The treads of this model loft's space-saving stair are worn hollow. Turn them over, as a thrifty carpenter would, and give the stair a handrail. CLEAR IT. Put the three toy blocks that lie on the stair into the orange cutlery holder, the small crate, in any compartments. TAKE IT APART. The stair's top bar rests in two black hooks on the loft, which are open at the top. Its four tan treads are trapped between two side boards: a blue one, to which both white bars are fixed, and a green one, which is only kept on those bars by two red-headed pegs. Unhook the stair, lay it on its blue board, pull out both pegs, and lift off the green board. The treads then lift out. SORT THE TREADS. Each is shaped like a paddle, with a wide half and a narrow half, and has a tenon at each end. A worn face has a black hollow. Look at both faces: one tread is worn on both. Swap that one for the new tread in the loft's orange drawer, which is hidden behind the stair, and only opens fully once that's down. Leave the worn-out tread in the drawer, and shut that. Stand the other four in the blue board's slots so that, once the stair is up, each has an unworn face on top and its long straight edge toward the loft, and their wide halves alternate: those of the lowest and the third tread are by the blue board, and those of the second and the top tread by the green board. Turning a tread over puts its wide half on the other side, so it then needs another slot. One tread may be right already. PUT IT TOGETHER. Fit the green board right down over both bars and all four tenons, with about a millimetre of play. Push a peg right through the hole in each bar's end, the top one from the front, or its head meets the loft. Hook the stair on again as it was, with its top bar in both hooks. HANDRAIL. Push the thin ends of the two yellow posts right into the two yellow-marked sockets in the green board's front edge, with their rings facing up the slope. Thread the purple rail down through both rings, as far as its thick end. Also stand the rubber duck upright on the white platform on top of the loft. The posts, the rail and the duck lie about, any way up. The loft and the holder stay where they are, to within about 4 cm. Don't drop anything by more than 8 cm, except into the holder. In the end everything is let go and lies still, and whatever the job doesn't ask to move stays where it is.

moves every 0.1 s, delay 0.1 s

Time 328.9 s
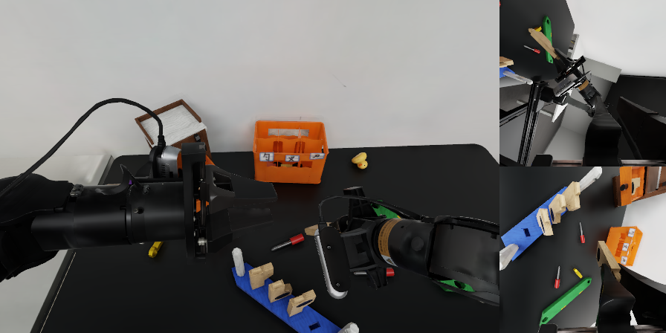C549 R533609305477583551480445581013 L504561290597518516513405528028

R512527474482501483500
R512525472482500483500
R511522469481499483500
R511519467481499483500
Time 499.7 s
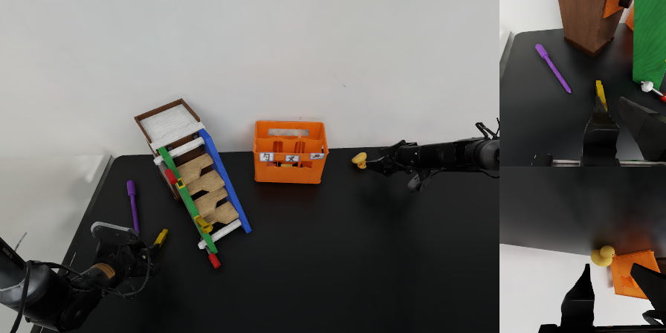C549 R583646381445564554426494433066 L435647318521567571596499472031

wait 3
R498502501 L500501500
R497503503 L500502499499500500500
R494507507502500499500 L499505498497499501500
R492510511503501498500 L498508497496499502500
R491511515504501498500 L498511497495499502500
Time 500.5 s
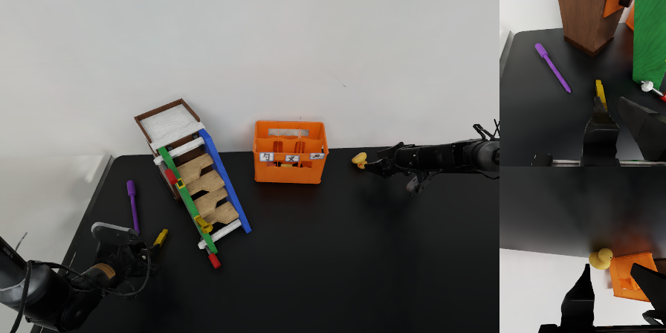C549 R582648381445564553427493432066 L435647317521567571596499472031

R493509517504502498500 L498512498495499503500
R498504515504503498500 L499510499496499502500
R499503514504503498500 L499508500497500502500
R501502514503503499500 L499507502
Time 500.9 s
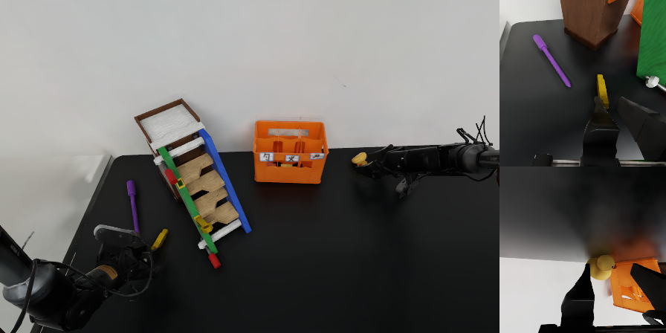C549 R578652383445564554428495431066 L435650316520570568597498474031

R501502514503502499500 L500506504
R500502513502502499500 L500505506
R499502513502503499500 L500504508
R500502512502503499500 L499504508
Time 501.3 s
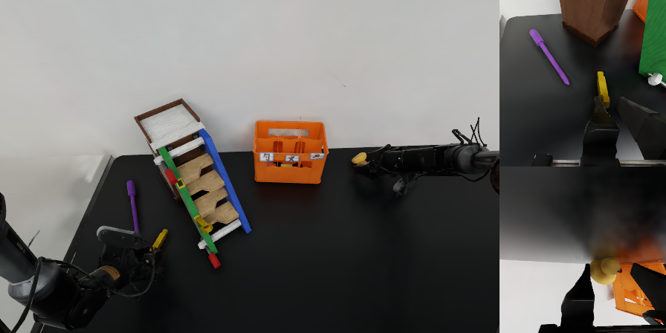C549 R577654385445564554427497431066 L435652316520572567596498474031

R501501511502503499500 L499503507
R501500511502503500500 L499501507
R502498510502502500500 L500500507
R503498509502503500500 L499499507
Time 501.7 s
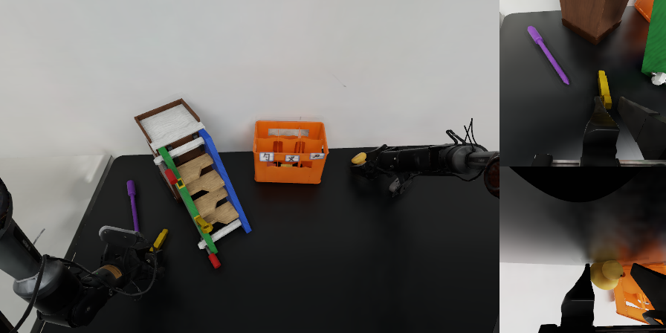C549 R575655386446564555428497431066 L435654316519572566596498474031

R504498507 L499499506
R503498507 L499498506
R504498506 L499498505
R503499506 L499499505
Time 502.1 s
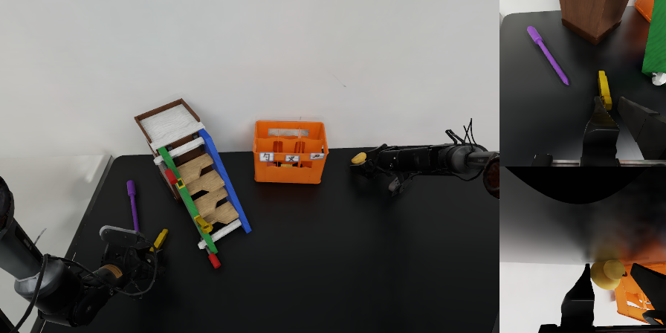C549 R575655387446563555427497431066 L435654317519572566596498474031

R504499506 L499499505
R503499506 L499498505
R504499506 L499498505
R503499506 L499498505
R503499506 L499498505
R504498506 L499498505
R504498506 L499498505
R504499506 L499498506
R504498507 L499499506
R505498508 L498499505
R506497509 L498500505
R506497509 L498500504
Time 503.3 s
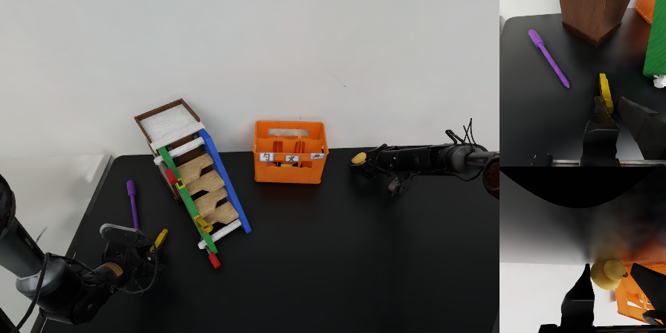C549 R575655387446563555427497432066 L435653318519571567596499473031

R506497509 L498500503
R505498507
R505498506
R505498505
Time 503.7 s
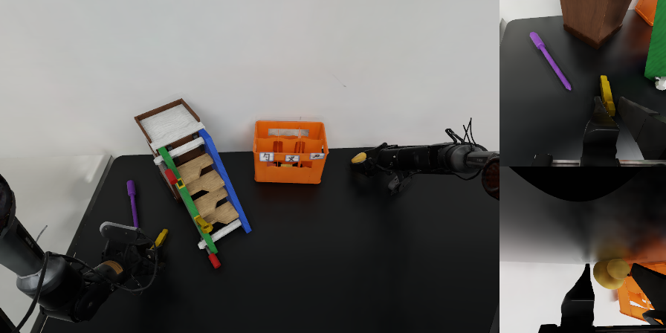C549 R576655388446563556427497432066 L435653319519571568596500473031

R505498505
R505498505
R505498505
R505498505
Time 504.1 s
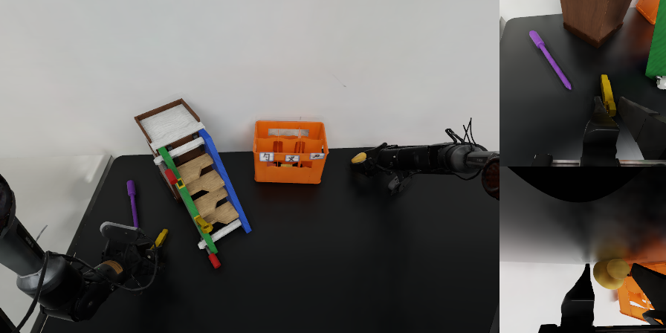C549 R576655388446563556427497432066 L435654319519572567596500473031

R504499505
R504499504
R503500502
R503500501
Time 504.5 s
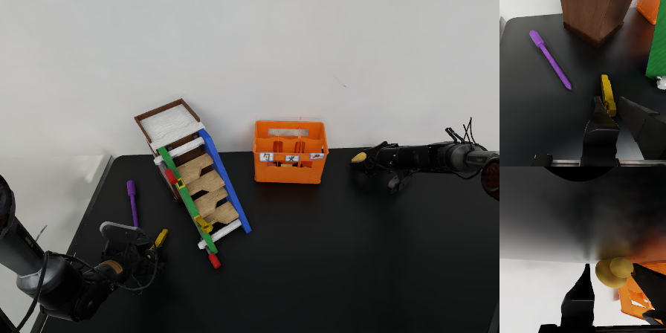C549 R576654389446563557426498432066 L435654319519572567596500474031

R503501501
R503501501
R503500501
R503500501
R503500501
R503500501
R503500501
R503500501
R502500501
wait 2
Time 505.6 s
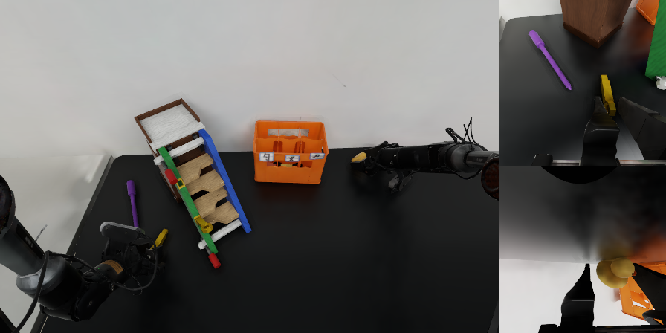C549 R577654389447563557426498433066 L435653319519572567596500473031

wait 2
R501500500500500500495 L500500500500500500495
R501500500500500500495 L500500500500500500495
R500500500500500500492 L500500500500500500492
R500500500500500500492 L500500500500500500492
R500500500500500500492 L500500500500500500492
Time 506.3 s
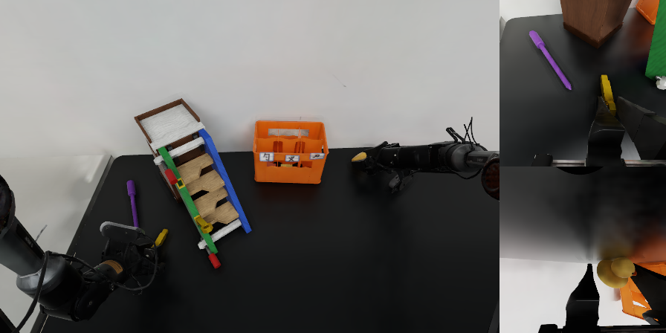C549 R577654389447563557426498433057 L435653319519572567596500473022

R500500500500500500492 L500500500500500500492
R500500500500500500492 L500500500500500500492
R500500500500500500492 L500500500500500500494
R499501500500500500492 L500500500500500500494
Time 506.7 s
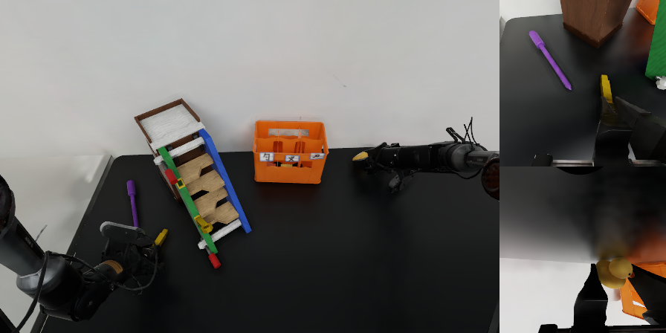C549 R577654389447563557426498433048 L435653319519572567596500473014

R500500500500500500492 L500500500500500500495
R500500500500500500495 L500500500500500500506
R500500500500500500506
R499499500 L500497500
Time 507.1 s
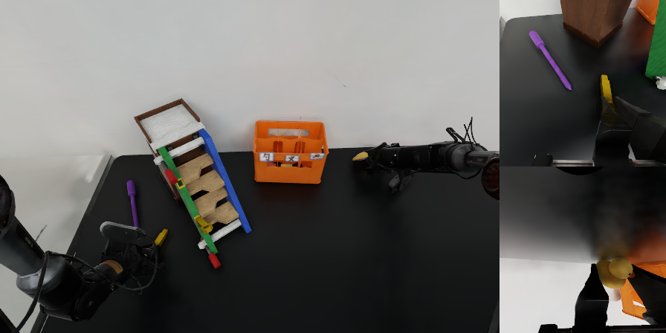C549 R577654389447563557426498433047 L435653319519572567596500473013

R499497499 L500494500
R500491499 L501484500
R501485498 L502476500500499499500
R502477497 L504468502502495498500
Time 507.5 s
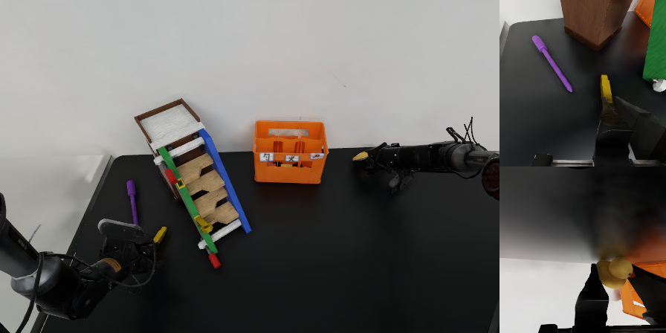C549 R577654389447563557426498433047 L434650320518571568596500474013

R502473495 L507464503504492498500
R501478494 L513463504506488495500
R499484493 L515464502507483492500
R497491493 L515467498507480488500
